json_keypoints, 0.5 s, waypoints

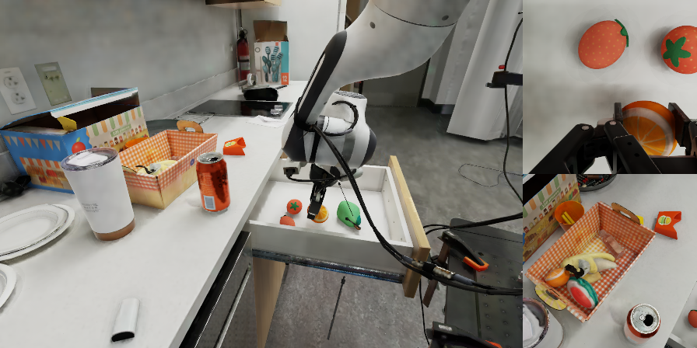R 532 -106 84, 20 -3 -98, 27 -96 8, 46. Camera 301 501 547, 49 -73 -47, -84 -54 -3
{"arm": {"points": [508.1, -102.2, 201.9, 523.3, -74.1, 81.6, 540.9, -137.5, 87.1]}}

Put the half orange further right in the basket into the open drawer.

{"arm": {"points": [519.5, -112.6, 186.7, 544.5, -107.2, 68.8, 551.4, -131.6, 71.9]}}
